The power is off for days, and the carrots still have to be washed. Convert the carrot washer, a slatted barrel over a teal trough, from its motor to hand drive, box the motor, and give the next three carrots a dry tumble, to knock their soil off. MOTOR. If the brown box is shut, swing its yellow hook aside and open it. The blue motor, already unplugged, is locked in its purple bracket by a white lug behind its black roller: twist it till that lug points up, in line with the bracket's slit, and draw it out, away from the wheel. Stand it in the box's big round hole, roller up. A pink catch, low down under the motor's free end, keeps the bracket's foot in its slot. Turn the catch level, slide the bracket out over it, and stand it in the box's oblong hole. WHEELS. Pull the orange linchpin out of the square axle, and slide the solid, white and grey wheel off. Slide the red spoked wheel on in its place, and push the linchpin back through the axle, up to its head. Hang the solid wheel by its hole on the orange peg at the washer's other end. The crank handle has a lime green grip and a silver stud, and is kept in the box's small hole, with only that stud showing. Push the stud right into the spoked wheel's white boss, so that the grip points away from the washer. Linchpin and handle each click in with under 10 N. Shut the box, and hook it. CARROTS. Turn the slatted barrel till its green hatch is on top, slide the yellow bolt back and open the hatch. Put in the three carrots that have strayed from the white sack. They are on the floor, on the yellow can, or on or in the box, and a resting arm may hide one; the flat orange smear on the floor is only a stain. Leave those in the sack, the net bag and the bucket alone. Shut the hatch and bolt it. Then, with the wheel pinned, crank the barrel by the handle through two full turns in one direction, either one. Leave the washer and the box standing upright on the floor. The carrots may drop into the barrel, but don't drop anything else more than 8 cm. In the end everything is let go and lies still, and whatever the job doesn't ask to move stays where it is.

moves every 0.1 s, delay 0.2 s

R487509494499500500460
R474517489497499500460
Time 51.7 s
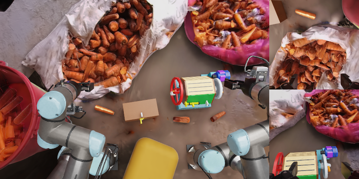C577 R614707306499586550600500502088 L437709303500587549400499502088

R452532479495498499460
R435543472493498499490
R423552466491497499460
R416557463490497498470
R413559461490497498479
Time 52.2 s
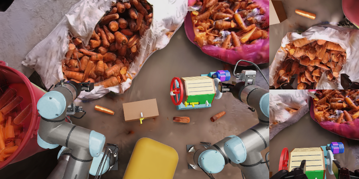C577 R604713302498588547600500503052 L437709303500587549400499502088

R412559461490497498479
R412559460491497498493
R412559460491497498500
R412559460491497498500
R412559460490497498500
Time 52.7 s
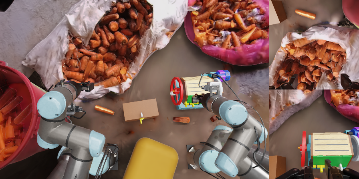C577 R577731290498593537600500507027 L437709303500587549400499502088

R412559460490497499500
R413559460490497499500
R414558460490497499500
R414558461490497499500
R415558461491497499500
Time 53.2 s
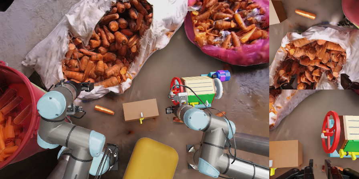C577 R551748279498596528599499510027 L437709303500587549400499502088

R415558461491496499500
R421554464491497499500
R427550466492497499500
R440542472493498500500
R450534477494498500500
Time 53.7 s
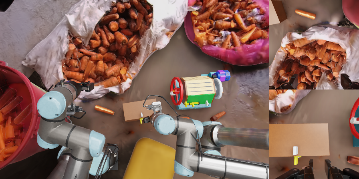C577 R525765268498598518599499513027 L437709303500587549400499502088

R465523484496499500500
R478514490
R488507495
R493503497
R496501499
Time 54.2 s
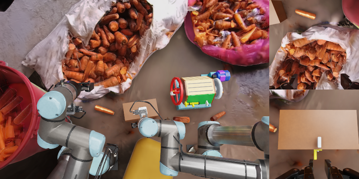C577 R512775261498599512599500515027 L437709303500587549400499502088

R498500499
hold
hold
hold
hold
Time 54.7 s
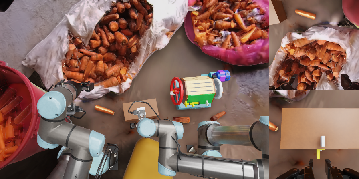C577 R510775261498599512599500515027 L437709303500587549400499502088

R501508502
R501516503
R501529505
R501539506
R501539506
R501537505
R501530504
R501524503
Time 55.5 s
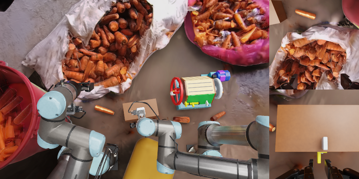C577 R510783262498599512599500515027 L437709303500587549400499502088

R495517501
R490511500
R487508499
R485506498
R484506498
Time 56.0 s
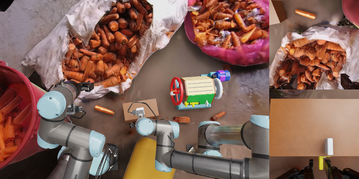C577 R509789262498599512599500515027 L437709303500587549400499502088

R485507498
R486508498
R487509498
R489509499
R491508499
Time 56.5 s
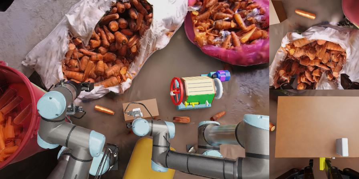C577 R504791262498599512599500515027 L437709303500587549400499502088

R494506499
R496504500
R498502500
hold
hold
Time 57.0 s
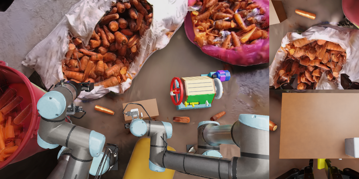C577 R502793261498599512599500515027 L437709303500587549400499502088

hold
R499492499
R500483498
R501469496
R501456495
R506447499508499501500
R510440504515499503500
R516444513527500504500
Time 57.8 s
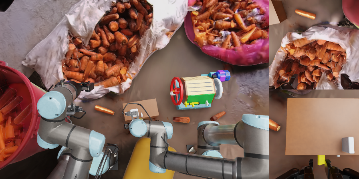C577 R502787261498599512599500515027 L437709303500587549400499502088

R521450521536500506500
R523459525539500506500
R523466526540500506500
R520473523534500506500
R516478519529500505500
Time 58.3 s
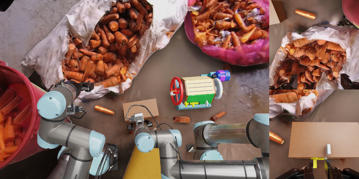C577 R506771265494592539599500515027 L437709303500587549400499502088

R511485513519499504500
R507491508512499502500
R505496505506499501500
R503499503503500500500
R502500501
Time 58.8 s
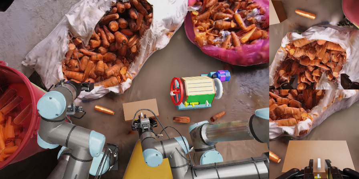C577 R510765270490578562599500516027 L437709303500587549400499502088

R502500501
hold
hold
hold
hold
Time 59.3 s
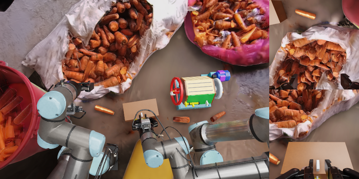C577 R511765270490577564599500515027 L437709303500587549400499502088

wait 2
R500510497
R500519495
R499530503
R497538511
R497535515
R497530517
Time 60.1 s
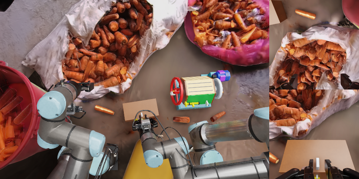C577 R511769270490577564599500515027 L437709303500587549400499502088

R498522514
R498516512
R499510508
R499506505
R500503503
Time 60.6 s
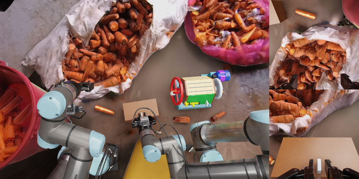C577 R510777274490577563599500515027 L437709303500587549400499502088

R500501501
hold
hold
hold
R500500500500500500474
R500501500500500500474
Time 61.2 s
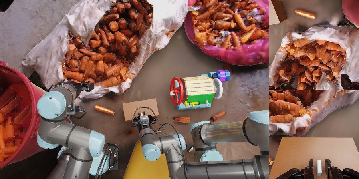C577 R510778275490577563599500515027 L437709303500587549400499502088

R500501500500500500474
hold
R500500500500500500489
R500500500500500500492
R500497501497500500492
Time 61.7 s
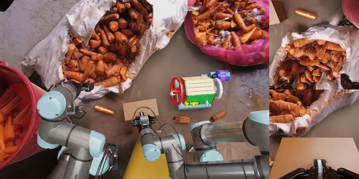C577 R510778275490577563599500515009 L437709303500587549400499502088

R499495503495500500492
R499490506489500499492
R498486509484500499492
R497483514477500498492
R496480518472499497492
R496479521469499496492
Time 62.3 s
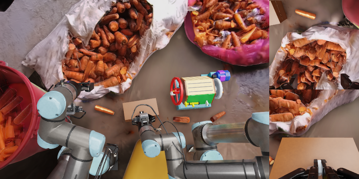C577 R510777276491581557599500515009 L437709303500587549400499502088

R496480524466500496492
R496481526465500496492
R495483528465500496492
R495485529464500496492
R495487530464500496492
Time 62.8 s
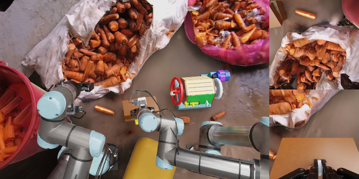C577 R509771282495596528599500515009 L437709303500587549400499502088

R495490531464500495492
R495492532464500495492
R495495532464500495492
R495497532464501495492
R495500532464501496492
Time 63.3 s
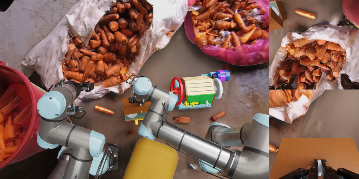C577 R508768291501600491599500515009 L437709303500587549400499502088

R495502532464501496492
R495504531464501496492
R495506531465500495492
R495509530465500495492
R495511529465500495492
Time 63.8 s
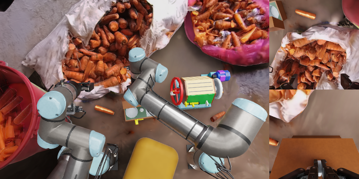C577 R506769300507589455599500515009 L437709303500587549400499502088

R496512526467500495492
R496512523470500496492
R497510518476500497492
R497509515480500497492
R498506510487500498492
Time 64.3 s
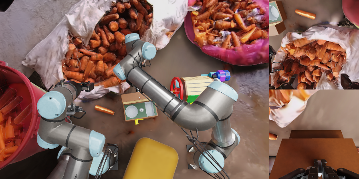C577 R505772308512567427599500516009 L437709303500587549400499502088

R499503506492500499492
R499501504496501500492
R499500502
hold
hold
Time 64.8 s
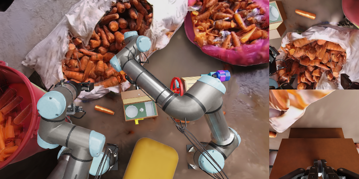C577 R505774311513557419599500516009 L437709303500587549400499502088

hold
hold
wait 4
R500500500500499500521 L502515497497494498475
R500500500500499500521 L505530493495488495475
R500500500500499500521 L508554487490478491475
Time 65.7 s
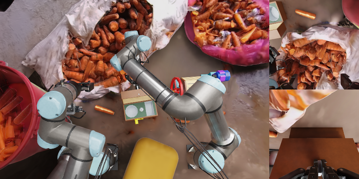C577 R504774311512556418599500515009 L437709303500587549400500502088

R501500500500500499521 L512574482487470488490
R500493502500500499510 L514588479485463486487
R500485505 L515596477483460485500
R504470511501500500500 L515599476483458486500
R509458517502500500500 L516600475483457487500
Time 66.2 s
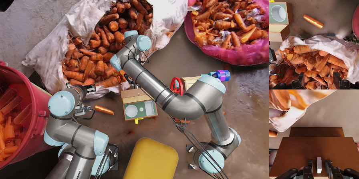C577 R504773311513556418599500515030 L440726300499592539403508478063

R537459522510500501500 L516600475483457489500
R563464526517501501500 L516600475483457490500
R587470527523501502500 L515599476483457492500
R603476528527502502500 L515598476483457493500
R611481525529502503500 L514591477484459494500
